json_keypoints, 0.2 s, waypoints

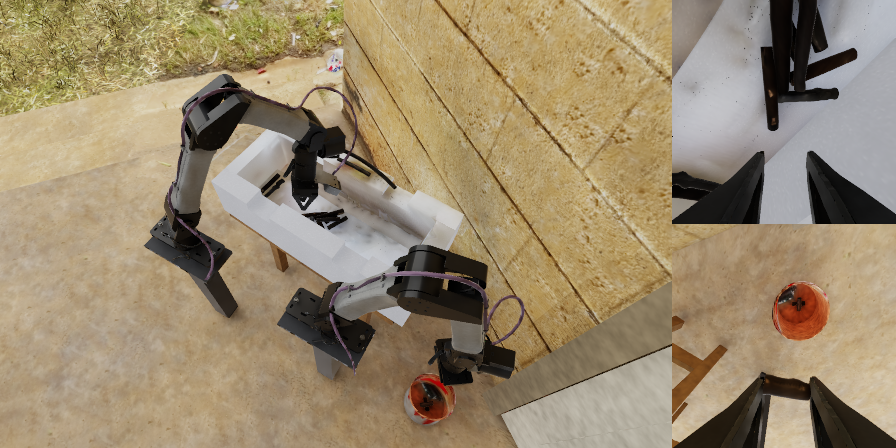R 73 -505 360, 4 -5 -100, -83 -55 -1, 32. L 257 21 470, -27 -4 -96, -78 -58 24, 30. Camera -252 -374 1401, 45 26 -85, 50 -87 0
{"right": {"points": [68.5, -499.1, 479.4, 94.9, -490.4, 359.8, 51.5, -519.2, 359.5]}, "left": {"points": [288.5, 25.8, 585.5, 237.1, 6.3, 475.9, 276.1, 35.7, 463.9]}}

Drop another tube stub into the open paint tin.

{"right": {"points": [59.1, -519.8, 447.6, 88.2, -517.8, 328.5, 47.0, -546.6, 328.5]}, "left": {"points": [288.4, 25.7, 585.5, 237.0, 6.2, 475.9, 275.9, 35.3, 463.9]}}
